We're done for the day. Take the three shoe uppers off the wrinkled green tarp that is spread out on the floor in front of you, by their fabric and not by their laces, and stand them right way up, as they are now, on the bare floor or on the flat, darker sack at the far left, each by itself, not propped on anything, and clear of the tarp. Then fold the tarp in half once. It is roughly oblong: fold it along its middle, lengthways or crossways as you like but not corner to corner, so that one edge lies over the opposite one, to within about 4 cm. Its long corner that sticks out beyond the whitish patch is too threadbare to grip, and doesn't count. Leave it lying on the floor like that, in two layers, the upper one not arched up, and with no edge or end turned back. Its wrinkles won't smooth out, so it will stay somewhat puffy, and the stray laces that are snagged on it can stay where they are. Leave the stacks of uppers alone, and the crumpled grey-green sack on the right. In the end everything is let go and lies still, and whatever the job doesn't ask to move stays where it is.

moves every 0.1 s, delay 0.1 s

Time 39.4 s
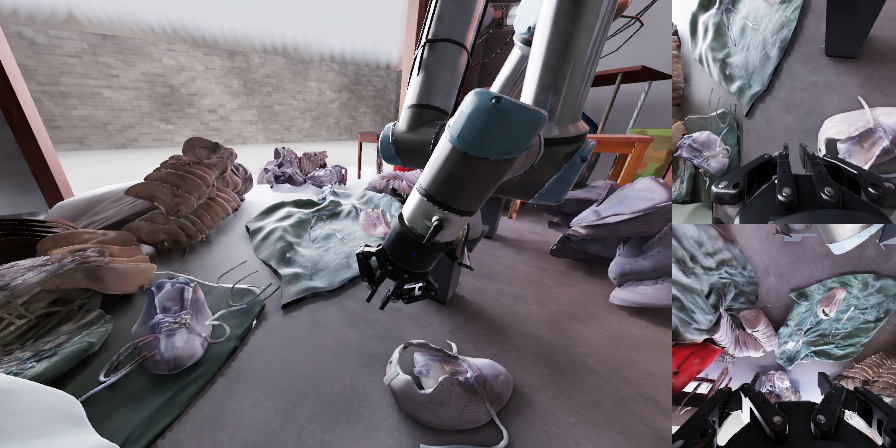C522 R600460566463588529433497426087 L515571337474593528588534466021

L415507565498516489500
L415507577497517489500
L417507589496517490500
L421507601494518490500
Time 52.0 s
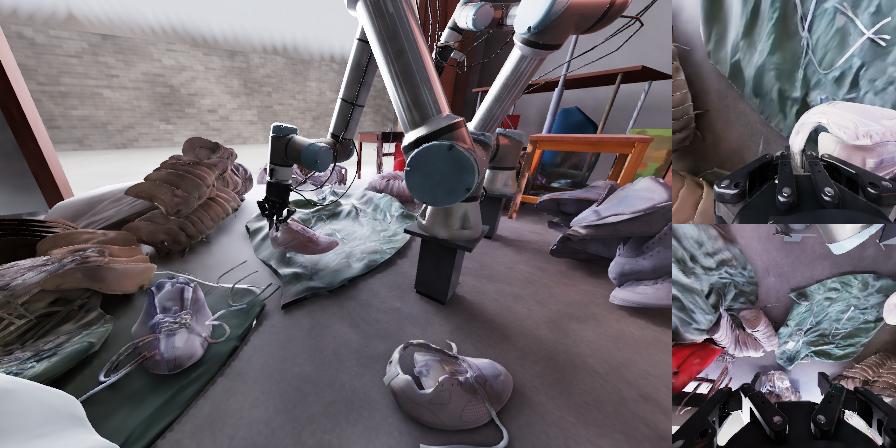C522 R600460566463588529433497426087 L446580430479598504595521475016

L487511355500465500490
L492509380500471500490
L502510364500468500490
L513511357500466500490
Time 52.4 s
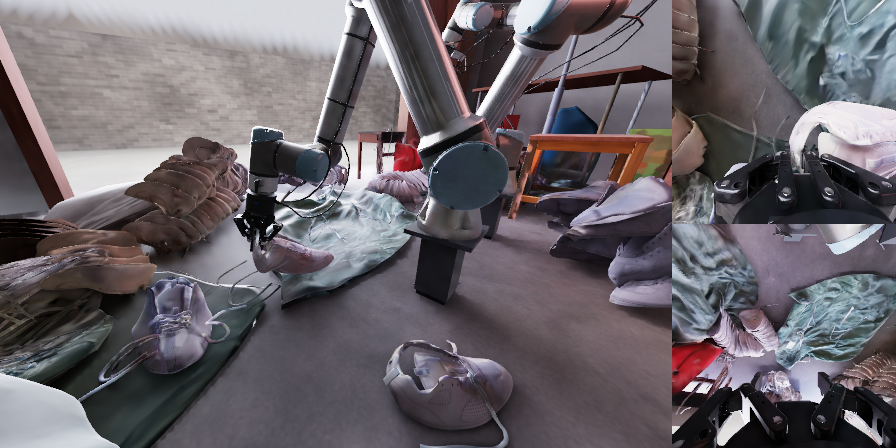C522 R600460566463588529433497426087 L442582399479598498598521500016

L514509386500473500490
L523509378500470500490
L532509377500470501490
L528507403500476500490
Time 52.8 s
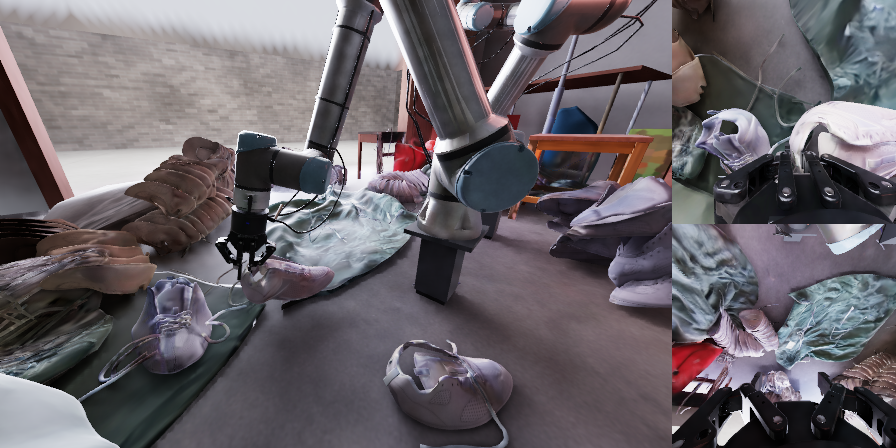C522 R600460566463588529433497426087 L444584369479598493595522524016

L536508401500475500490
L541508405500475500490
L545508407500475500490
L546507415500477500490
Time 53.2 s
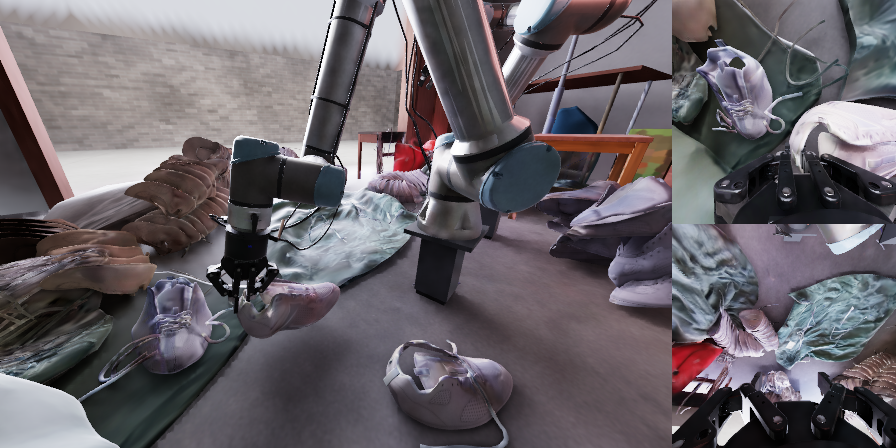C522 R600460566463588529433497426087 L452585344481598489587522544016

L541506430500481500490
L532505449500486500490
L522504467500491500490
L514503481500495500490
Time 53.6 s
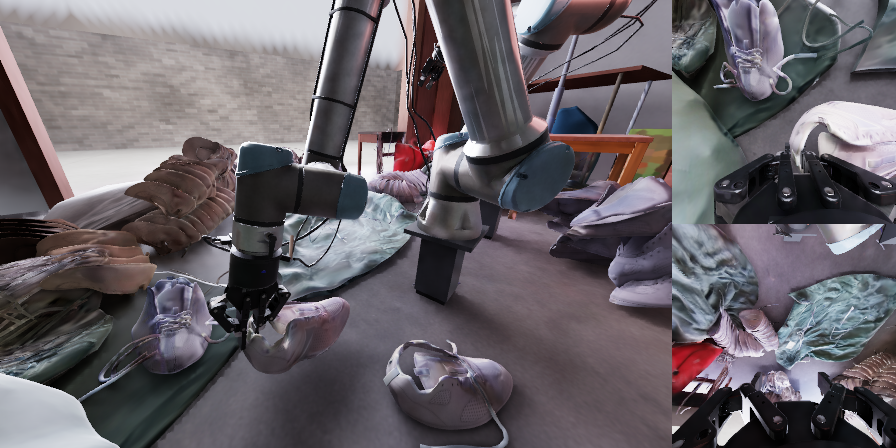C522 R600460566463588529433497426087 L461586328483597486579522557016

L508502490500497500490
L504502495
L503501498
L502501499
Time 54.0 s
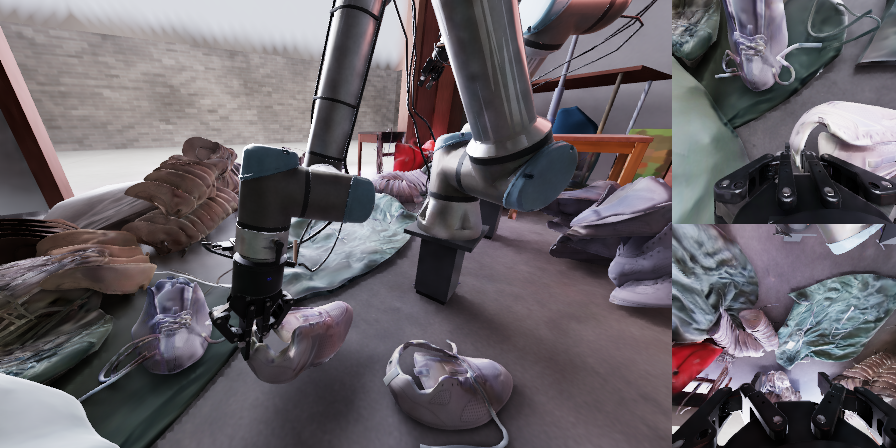C522 R600460566463588529433497426087 L464587323483597485577522560016

hold
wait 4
L499510500
L499529500
L499539500
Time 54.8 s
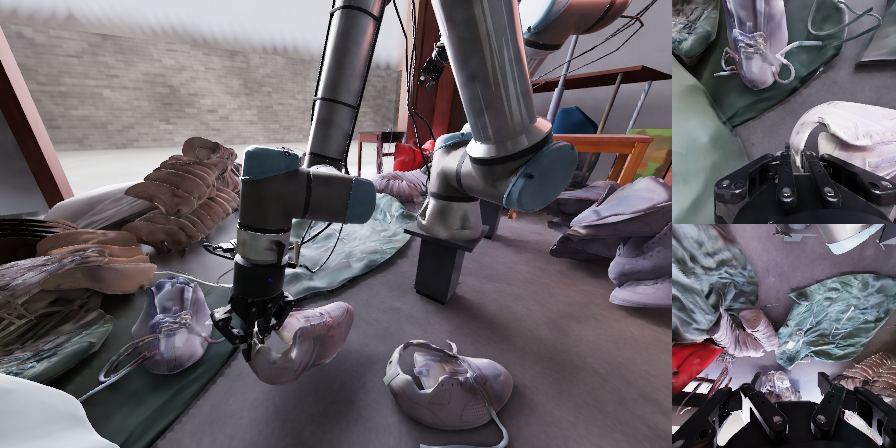C522 R600460566463588529433497426087 L464587323483597485576522561016

L499534500
L499524500
L499514500
L499507500
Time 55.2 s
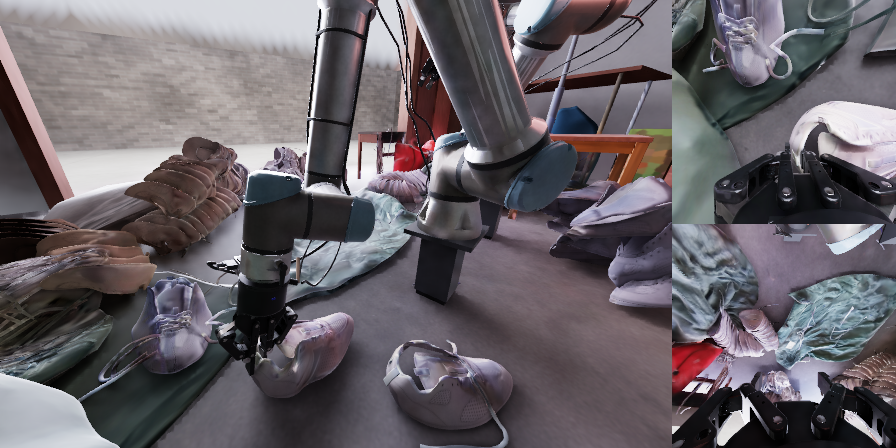C522 R600460566463588529433497426087 L464596323483598485576522561016

L499503500
hold
hold
hold
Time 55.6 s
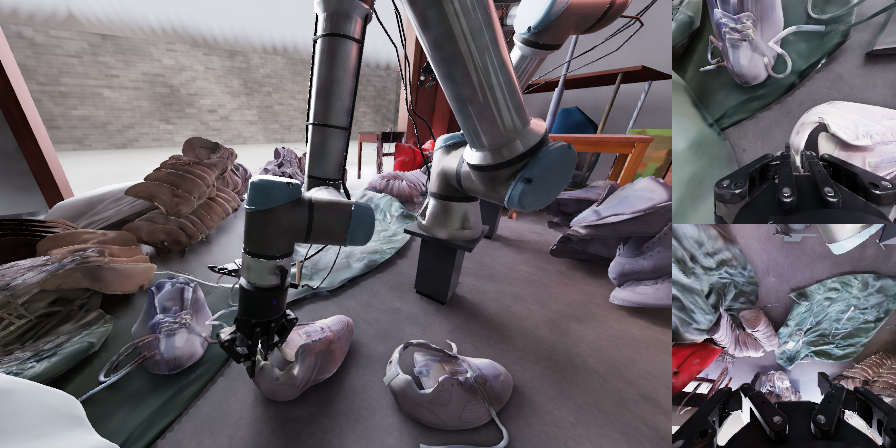C522 R600460566463588529433497426087 L464597323483598485576522561016

L499499500500500500514
L499499500500500500514
L500499500500500500514
L500499500500500500514
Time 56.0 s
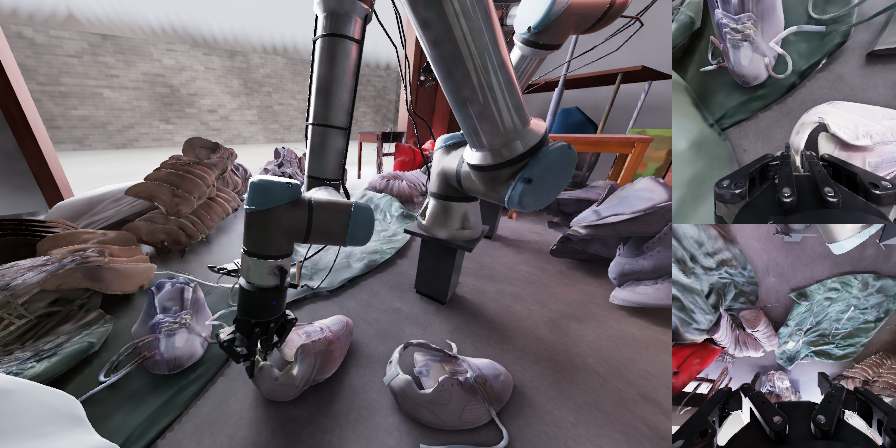C522 R600460566463588529433497426087 L464597323483597485576522561016

L500499500500500500513
hold
hold
hold
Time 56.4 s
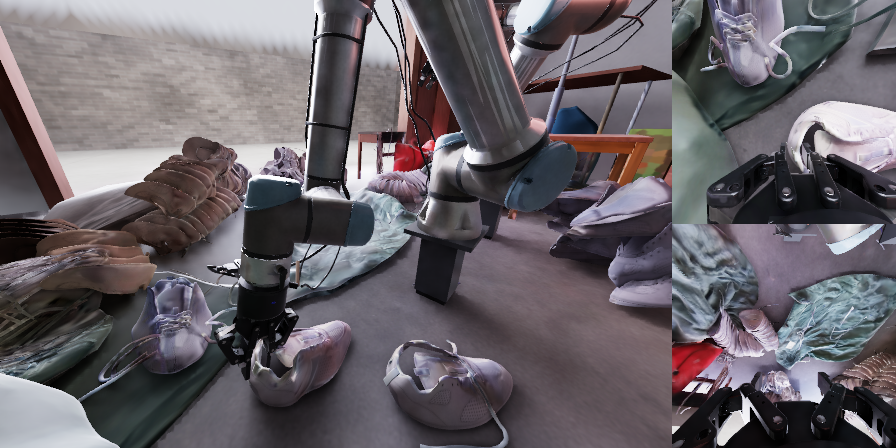C522 R600460566463588529433497426087 L464597323483597485576522561030

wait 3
L501493501
L505474504
L511450509
L519428513
L528416517
L533418518
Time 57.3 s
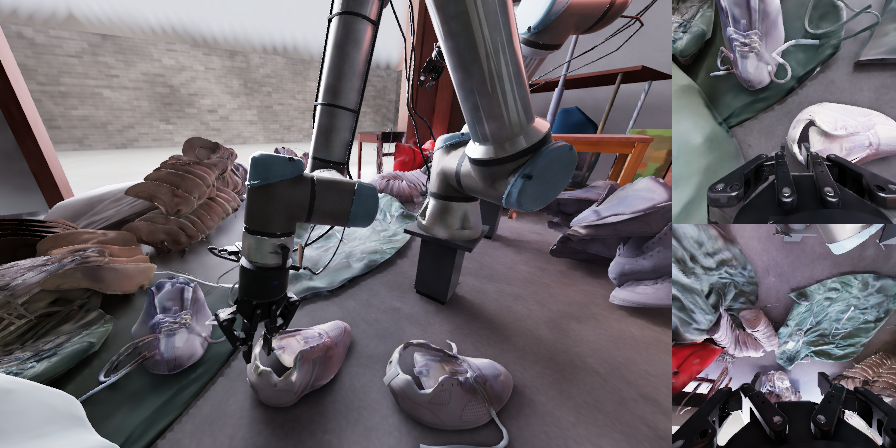C522 R600460566463588529433497426087 L466587325483597485576522561030

L531434515
L523455511
L515474507
L509487504
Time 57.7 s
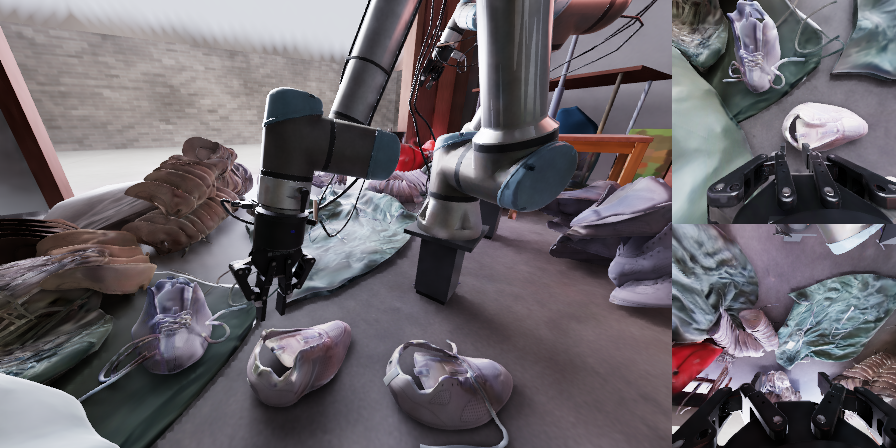C522 R600460566463588529433497426087 L473570328483597485576522561030

L505494502
L502498501
hold
hold
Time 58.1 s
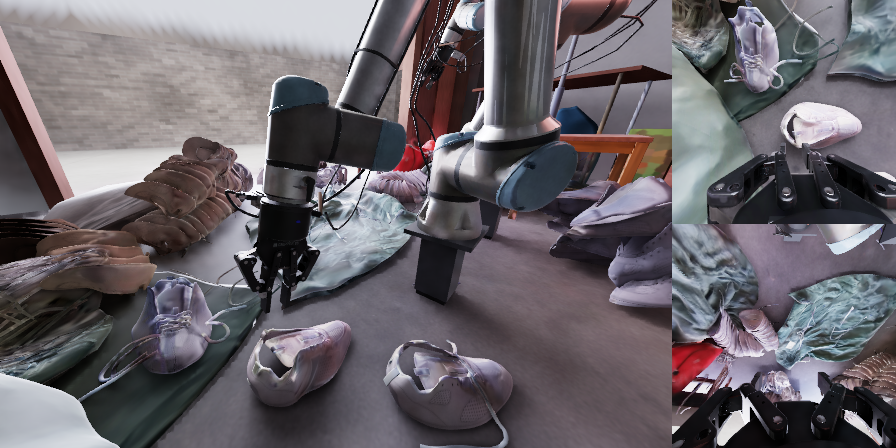C522 R600460566463588529433497426087 L474567329483597485576522561030

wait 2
L499499500
L497496502501501499500
L493491504503502499500
L487483507505503498500
L483475511508505497500
